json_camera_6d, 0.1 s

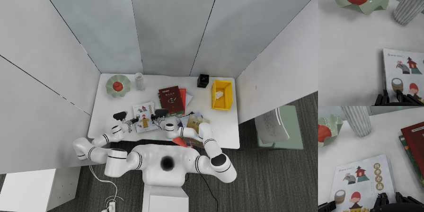R -34 75 1314, -31 -23 92, 95 -6 30, 21. L -189 106 1307, 19 -16 97, 94 -27 -23, 18. Camera 1310, 0 -30 -95
{"right": {"position": [-0.034, 0.075, 1.314], "rotation": [0.013, -0.972, -0.234, 0.952, -0.060, 0.302], "gripper": 0.021}, "left": {"position": [-0.189, 0.106, 1.307], "rotation": [-0.299, -0.949, -0.103, 0.935, -0.270, -0.229], "gripper": 0.018}}

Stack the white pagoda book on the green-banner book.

{"right": {"position": [-0.051, 0.081, 1.307], "rotation": [0.010, -0.974, -0.226, 0.937, -0.070, 0.343], "gripper": 0.019}, "left": {"position": [-0.174, 0.100, 1.302], "rotation": [-0.300, -0.949, -0.103, 0.926, -0.263, -0.270], "gripper": 0.015}}
